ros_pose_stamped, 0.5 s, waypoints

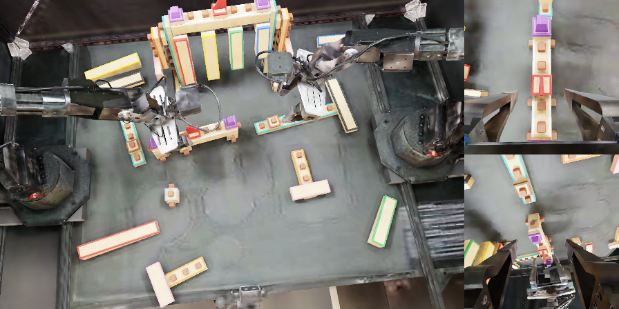R 78 -121 175, -3 48 -88, -99 7 8, 63. L 78 110 100, 9 -50 -86, -99 -17 0, 63. Camera -273 25 910, 32 -2 -95, -11 -99 -1
right_pose: {position: {x: 0.0784, y: -0.1210, z: 0.1751}, orientation: {x: -0.653, y: 0.716, z: 0.194, w: 0.154}}
right_gripper: {position: 0.0627}
left_pose: {position: {x: 0.0778, y: 0.1101, z: 0.0996}, orientation: {x: 0.737, y: -0.624, z: 0.200, w: 0.167}}
left_gripper: {position: 0.0630}

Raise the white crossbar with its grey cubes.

right_pose: {position: {x: 0.0860, y: 0.0260, z: 0.1137}, orientation: {x: -0.720, y: 0.645, z: 0.197, w: 0.165}}
right_gripper: {position: 0.0635}
left_pose: {position: {x: 0.1414, y: 0.1970, z: 0.1879}, orientation: {x: 0.597, y: -0.761, z: 0.241, w: 0.081}}
left_gripper: {position: 0.0636}
